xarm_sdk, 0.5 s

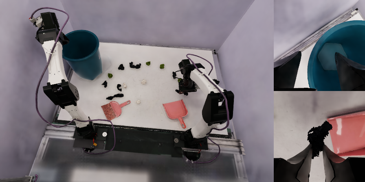R 303 -245 95, 4 -26 -96, -100 -5 -3, 18. L 412 514 320, 49 62 -62, 82 -57 8, 66. Camera -161 19 947, 46 3 -89, 8 -100 1
right.set_servo_cartesian([302.7, -245.2, 94.6, -178.4, -15.2, -87.5])
right.set_gripper_position(183)
left.set_servo_cartesian([411.7, 513.8, 319.8, 172.6, -51.4, 61.2])
left.set_gripper_position(670)

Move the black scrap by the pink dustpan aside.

right.set_servo_cartesian([338.6, -187.8, 91.5, -179.7, -14.9, -77.3])
right.set_gripper_position(163)
left.set_servo_cartesian([411.9, 513.9, 319.9, 172.5, -51.4, 61.1])
left.set_gripper_position(669)
